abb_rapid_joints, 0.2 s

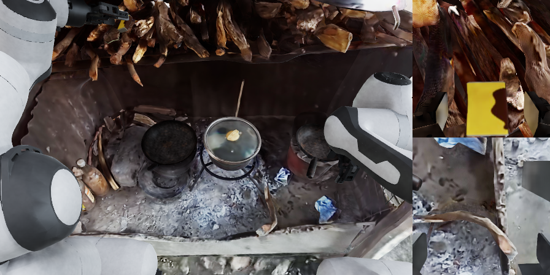R joints 0 -39 0 -153 0 112 45, 328 -306 452, -3 -1 -100, -100 -1 3, 85. L joints 2 -19 16 -113 -55 123 5, 580 369 772, 70 -55 -45, -39 -83 40, 60. Camera -123 55 1099, 64 5 -76, 8 -100 0
T_ROB_R: MoveAbsJ [-0.3,-39.4,0.5,-153.4,-0.5,112.0,44.7], vmax, fine, tool0;
T_ROB_R: g_MoveTo 85.0;
T_ROB_L: MoveAbsJ [1.8,-18.8,16.2,-112.8,-55.1,123.2,4.9], vmax, fine, tool0;
T_ROB_L: g_MoveTo 60.0;

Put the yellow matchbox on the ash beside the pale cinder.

T_ROB_L: MoveAbsJ [1.3,-17.4,15.5,-112.3,-55.6,124.7,4.4], vmax, fine, tool0;
